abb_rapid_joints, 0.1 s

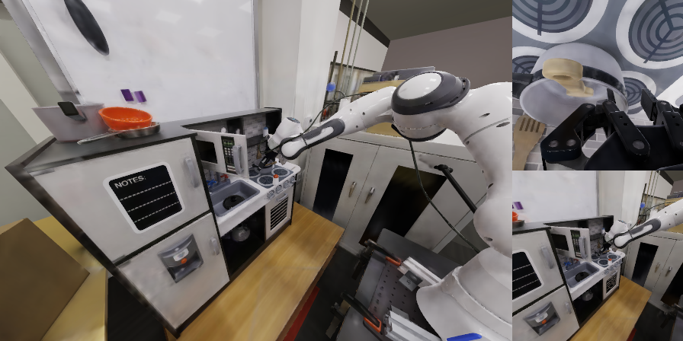R joints -48 57 48 -90 -43 154 -9, 804 -83 51, 49 17 -85, -34 94 -1, 38. Camera 227 451 464, 67 -57 -48, -67 -74 -4
MoveAbsJ [-48.1,56.7,48.4,-89.6,-43.5,154.2,-9.2], vmax, fine, tool0;
g_MoveTo 38.3;

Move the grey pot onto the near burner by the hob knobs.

MoveAbsJ [-46.4,59.4,48.0,-86.2,-43.3,154.0,-10.1], vmax, fine, tool0;
g_MoveTo 38.5;
